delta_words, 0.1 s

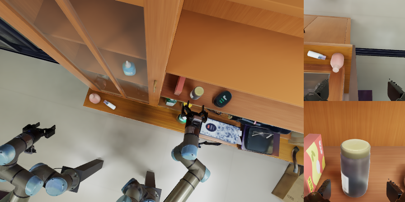R 256 1070 183, 25 43 87, 96 0 -27, 82. L -595 1091 63, 8 88 47, -98 -1 19, 87. Camera 1919, 0 98 18, 100 0 0

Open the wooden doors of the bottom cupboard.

R right 25 down 5 near 13 tipnear 3 cw 9 tipleft 1 open 5 L right 38 down 38 away 1 tipaway 2 cw 3 close 42
